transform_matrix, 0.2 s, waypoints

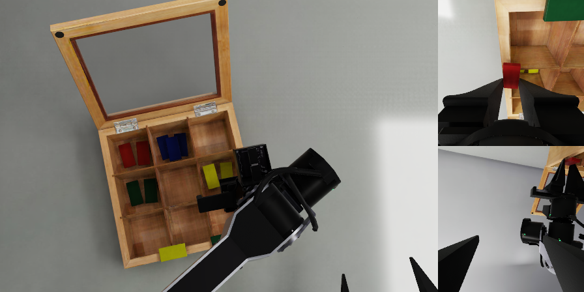R 234 -236 223, 98 22 -5, -22 97 -12, 88. L 375 -76 88, 34 7 -94, -18 98 1, 21. Camera 297 -3 869, 17 -4 -98, -2 -100 4
right matrix: -0.020 -0.221 0.975 0.234 -0.132 0.967 0.216 -0.236 -0.991 -0.125 -0.048 0.223; gripper: 0.088
left matrix: -0.925 -0.177 0.337 0.375 -0.162 0.984 0.072 -0.076 -0.344 0.012 -0.939 0.088; gripper: 0.021

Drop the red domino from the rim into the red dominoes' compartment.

left matrix: -0.924 -0.182 0.337 0.389 -0.172 0.983 0.060 -0.037 -0.342 -0.002 -0.940 0.104; gripper: 0.014
